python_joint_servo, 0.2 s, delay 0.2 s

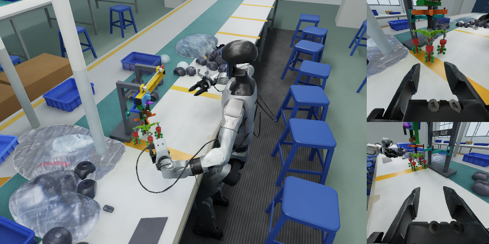R joints 8 -70 16 6 63 -27 51, 254 -209 129, 60 78 -19, 79 -61 -1, 44. L joints -11 61 -5 29 -48 -12 -68, 302 239 100, 60 -76 -24, -79 -62 0, 44. Camera -34 966 893, 22 -75 -63, -96 -28 0
right.servo_j([0.137, -1.217, 0.282, 0.098, 1.108, -0.466, 0.897])
right.gripper.move(0.044)
left.servo_j([-0.187, 1.058, -0.083, 0.501, -0.838, -0.212, -1.191])
left.gripper.move(0.044)

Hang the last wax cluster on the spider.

left.servo_j([-0.178, 1.065, -0.073, 0.501, -0.840, -0.214, -1.189])
